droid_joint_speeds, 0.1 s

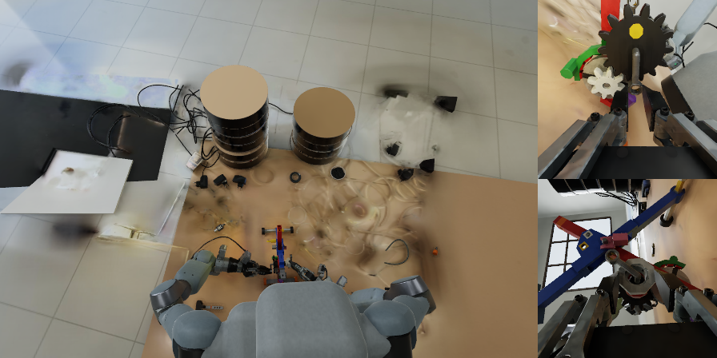R joints -44 53 -80 63 145 16 -70, 259 -49 121, 64 76 -5, -5 -1 -100, 42. L joints 43 -60 41 -39 -57 -13 80, 232 45 92, -18 -97 -16, -72 2 70, 16. Camera 66 52 1517, 40 -2 -92, -5 -100 0

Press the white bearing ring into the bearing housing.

[0.04, 0.02, 0.01, -0.03, 0.01, -0.03, 0.03, 1.00, -0.05, -0.04, 0.00, 0.08, -0.01, 0.01, 0.03, 1.00]
